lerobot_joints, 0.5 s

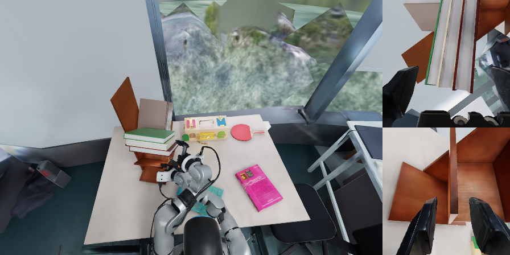R joints -92 3 49 47 7 25 21, 404 190 187, 58 72 -39, 69 -18 71, 36. L joints -164 23 -126 23 -8 54 -81, 348 90 438, 76 59 -29, -53 30 -79, 83. Camera -43 20 1044, 65 0 -76, -4 -100 -3
{"right_j1.pos": -92.4, "right_j2.pos": 2.6, "right_j3.pos": 49.1, "right_j4.pos": 47.1, "right_j5.pos": 7.0, "right_j6.pos": 24.7, "right_j7.pos": 20.8, "right_grip.pos": 43, "left_j1.pos": -163.5, "left_j2.pos": 23.4, "left_j3.pos": -126.3, "left_j4.pos": 22.8, "left_j5.pos": -8.0, "left_j6.pos": 54.5, "left_j7.pos": -80.8, "left_grip.pos": 100}

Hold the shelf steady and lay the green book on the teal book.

{"right_j1.pos": -92.0, "right_j2.pos": 3.5, "right_j3.pos": 48.8, "right_j4.pos": 50.0, "right_j5.pos": 6.6, "right_j6.pos": 21.8, "right_j7.pos": 19.6, "right_grip.pos": 24, "left_j1.pos": -163.5, "left_j2.pos": 23.4, "left_j3.pos": -126.3, "left_j4.pos": 22.8, "left_j5.pos": -8.0, "left_j6.pos": 54.5, "left_j7.pos": -80.8, "left_grip.pos": 100}
